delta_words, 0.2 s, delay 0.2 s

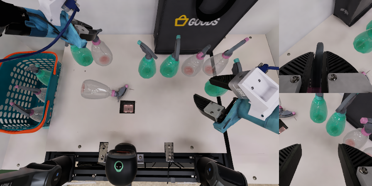R 194 357 112, -45 70 56, 72 -10 69, 59. L -170 356 322, 48 72 50, 71 1 -70, 12. Camera 583, -1 96 28, 100 1 0

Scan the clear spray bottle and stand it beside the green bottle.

R left 33 down 4 near 13 tipaway 3 ccw 7 tipright 1 open 1 L right 30 up 13 near 56 tipaway 3 cw 9 tipleft 1 close 12
